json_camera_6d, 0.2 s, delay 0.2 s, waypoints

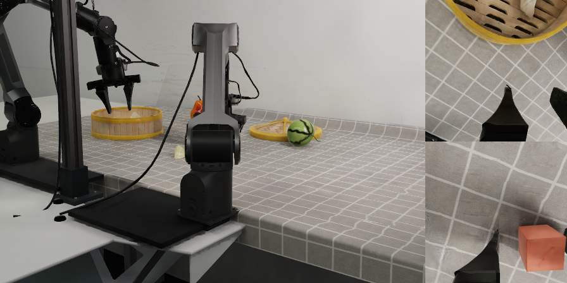R 23 2 1451, 5 93 36, 95 7 -32, 75. L -257 -96 1469, 15 93 34, 99 -14 -3, 49. Camera 336, 0 -98 -22
{"right": {"position": [0.023, 0.002, 1.451], "rotation": [0.320, -0.352, 0.879, 0.946, 0.069, -0.317], "gripper": 0.075}, "left": {"position": [-0.257, -0.096, 1.469], "rotation": [-0.017, -0.340, 0.940, 0.989, -0.143, -0.033], "gripper": 0.049}}

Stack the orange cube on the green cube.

{"right": {"position": [0.023, 0.001, 1.449], "rotation": [0.313, -0.361, 0.878, 0.948, 0.070, -0.309], "gripper": 0.036}, "left": {"position": [-0.257, -0.096, 1.469], "rotation": [-0.018, -0.337, 0.941, 0.990, -0.136, -0.030], "gripper": 0.049}}
